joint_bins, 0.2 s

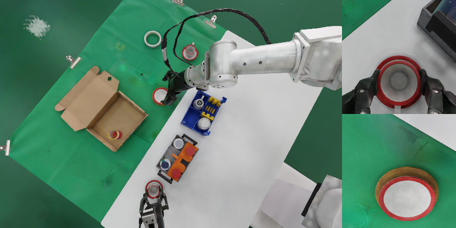R joints 65 20 -155 57 51 -44 -87, 561 -85 100, 44 25 -87, -49 87 0, 100. L joints -14 -54 113 -71 -92 40 -22, 339 318 42, 37 -34 -86, -68 -74 0, 55. Camera 402 84 886, 8 -13 -99, -83 -55 0

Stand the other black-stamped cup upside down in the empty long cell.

128 128 128 128 128 128 128 213 127 128 128 128 127 129 129 87
